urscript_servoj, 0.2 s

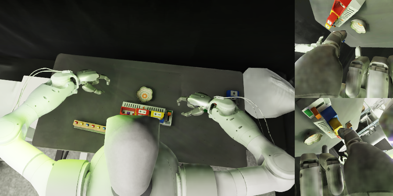R joints 93 -80 -23 104 -83 5 28, 364 -225 162, -16 55 -82, -96 -28 0, 41, tips -53 -66 200, -51 -116 200, -29 -73 101, -9 -77 96, 10 -85 87. L joints 104 -59 -31 85 -72 8 27, 467 177 184, -20 -54 -82, 94 -35 0, 39, tips -47 73 197, -48 122 197, -23 80 98, -2 81 92, 15 86 84. Camera 33 -36 1199, 35 -1 -94, 1 -100 1
servoj([1.6203, -1.3922, -0.3956, 1.8224, -1.4532, 0.0917, 0.4845]) # right
rq_move(143) # right
set_thumb([-0.053, -0.066, 0.200]) # right
set_index([-0.051, -0.116, 0.200]) # right
set_middle([-0.029, -0.073, 0.101]) # right
set_ring([-0.009, -0.077, 0.096]) # right
set_little([0.010, -0.085, 0.087]) # right
servoj([1.8174, -1.0363, -0.5354, 1.4842, -1.2647, 0.1323, 0.4709]) # left
rq_move(149) # left
set_thumb([-0.047, 0.073, 0.197]) # left
set_index([-0.048, 0.122, 0.197]) # left
set_middle([-0.023, 0.080, 0.098]) # left
set_ring([-0.002, 0.081, 0.092]) # left
set_little([0.015, 0.086, 0.084]) # left

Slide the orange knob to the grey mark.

servoj([1.5922, -1.4180, -0.4198, 1.9147, -1.5060, 0.0609, 0.4680]) # right
rq_move(146) # right
